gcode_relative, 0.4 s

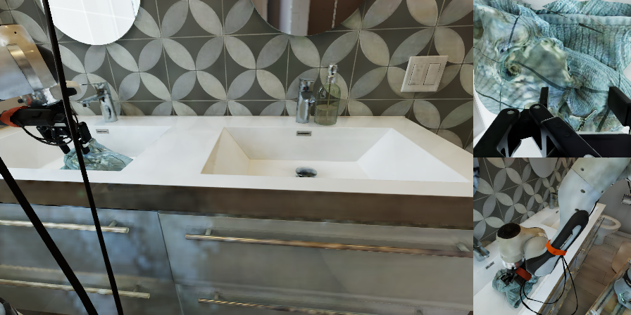R 423 430 -23, 19 5 -98, -28 96 -1, 61. Camera 13 -294 264, 82 36 -44, 38 -92 -3

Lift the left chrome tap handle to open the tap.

G91 G1 X-0.2 Y0.0 Z1.5 A0.0 B0.0 C0.0 S60.2
